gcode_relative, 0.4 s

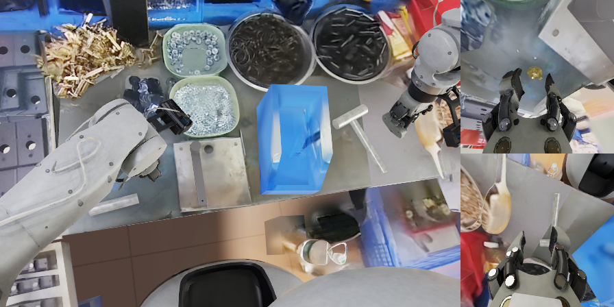R 377 -355 92, -29 -12 -95, -37 93 0, 50. L 373 197 15, 5 -7 -100, -83 -56 0, 44. Camera 177 187 877, 22 -19 -96, -16 -97 16

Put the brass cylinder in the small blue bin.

T1 G91 G1 X0.0 Y0.0 Z0.0 A0.0 B0.0 C0.0 S49.0
T2 G91 G1 X0.2 Y0.4 Z-3.9 A0.0 B0.0 C0.0 S43.3
